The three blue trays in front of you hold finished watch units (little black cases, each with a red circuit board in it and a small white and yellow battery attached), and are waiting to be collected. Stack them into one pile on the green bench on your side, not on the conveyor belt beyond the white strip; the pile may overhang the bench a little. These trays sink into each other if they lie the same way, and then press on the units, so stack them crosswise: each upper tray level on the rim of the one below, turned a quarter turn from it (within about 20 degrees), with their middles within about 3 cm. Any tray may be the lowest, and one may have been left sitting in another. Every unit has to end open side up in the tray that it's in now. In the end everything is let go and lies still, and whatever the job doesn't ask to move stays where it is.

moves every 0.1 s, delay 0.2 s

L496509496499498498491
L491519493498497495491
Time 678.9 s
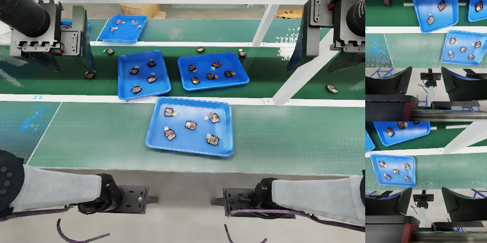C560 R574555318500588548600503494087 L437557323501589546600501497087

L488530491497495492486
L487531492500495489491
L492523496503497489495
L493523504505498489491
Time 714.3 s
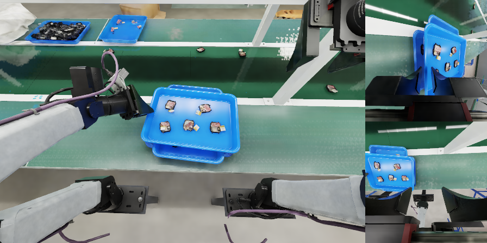C560 R574555318500588548600503495087 L469607324555559558578438488037

L450466484499501505525
L453473484498503505525
L463481481496505504511
L484496480494507503507
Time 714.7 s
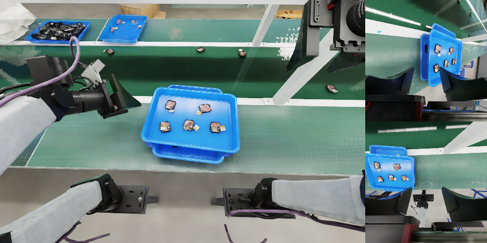C560 R574555318500588548600503495087 L456596323551558563580440490077

L495503482494506502500
L501506486495505502500
L499505491496502502500
L497504494496501503500
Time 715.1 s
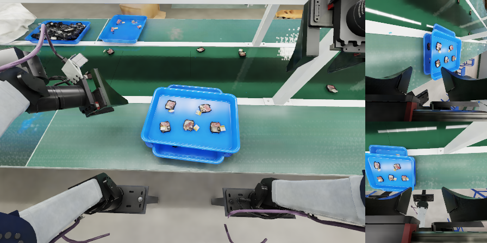C560 R574555318500588548600503495087 L450592320554559560579440488086

L496504495497501503500
L495504497497500503500
L496504498498499503500
L496503499498499503500
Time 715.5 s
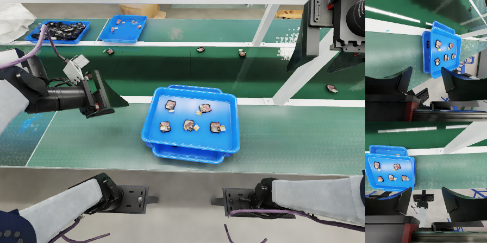C560 R574555318500588548600503495087 L450592319555560559579440487086

L497502500
L497501500
hold
hold
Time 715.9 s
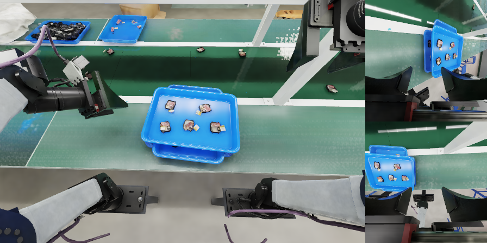C560 R574555318500588548600503495087 L449593319553562558580442488086

hold
hold
hold
hold
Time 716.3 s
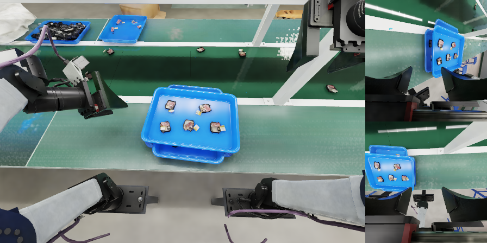C560 R574555318500588548600503495087 L449593319553562558581442488086

hold
hold
hold
hold
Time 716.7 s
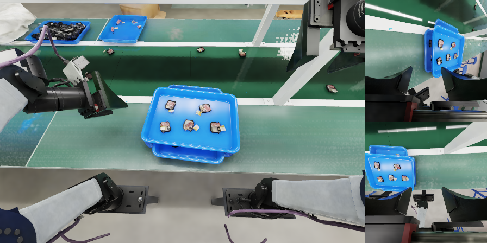C560 R574555318500588548600503495087 L449593319553562558581442488086

hold
hold
hold
hold
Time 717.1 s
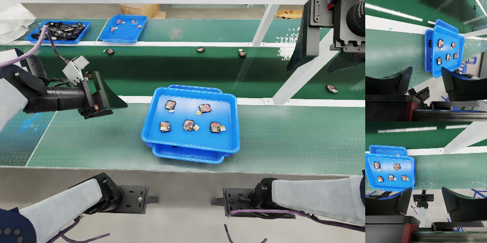C560 R574555318500588548600503495087 L449593319553562558581442488086

hold
hold
hold
hold
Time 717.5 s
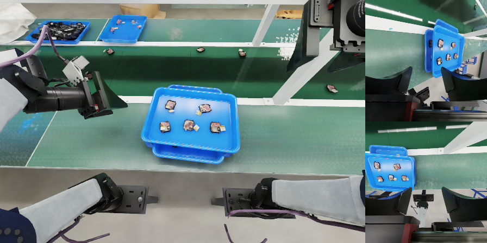C560 R574555318500588548600503495087 L449593319553562558581442488086

done
